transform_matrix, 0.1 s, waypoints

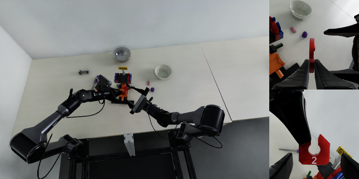R 223 -29 246, 70 72 -4, 66 -62 42, 68. L 235 29 256, 34 -72 -60, -75 -59 28, 8. Camera -156 -33 998, 47 -3 -88, -9 -100 -1
right matrix: -0.279 0.660 0.698 0.223 0.322 -0.620 0.715 -0.029 0.905 0.424 -0.039 0.246; gripper: 0.068
left matrix: 0.561 -0.754 0.341 0.235 -0.359 -0.593 -0.721 0.029 0.746 0.282 -0.603 0.256; gripper: 0.008

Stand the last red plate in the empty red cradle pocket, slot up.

right matrix: -0.272 0.660 0.700 0.213 0.342 -0.614 0.711 -0.041 0.900 0.433 -0.058 0.240; gripper: 0.069
left matrix: 0.669 -0.692 0.271 0.262 -0.423 -0.654 -0.627 0.012 0.611 0.305 -0.730 0.257; gripper: 0.000
